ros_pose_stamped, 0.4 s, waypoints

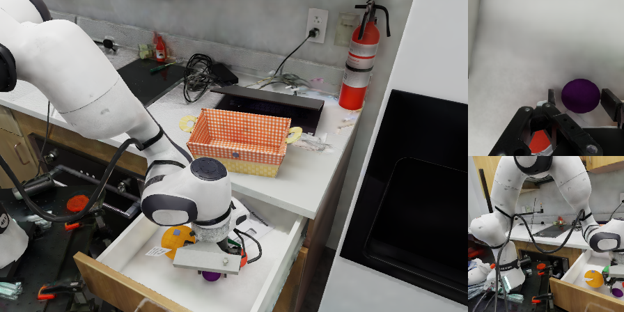R 537 -61 65, 0 0 -100, -98 21 0, 62. Camera 555 -570 836, 5 78 -62, 100 -7 0
pose: {position: {x: 0.5370, y: -0.0606, z: 0.0650}, orientation: {x: 0.630, y: -0.777, z: -0.001, w: 0.001}}
gripper: {position: 0.0615}

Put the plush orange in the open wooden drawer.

pose: {position: {x: 0.5175, y: -0.0026, z: 0.1809}, orientation: {x: 0.629, y: -0.777, z: -0.002, w: 0.001}}
gripper: {position: 0.0619}
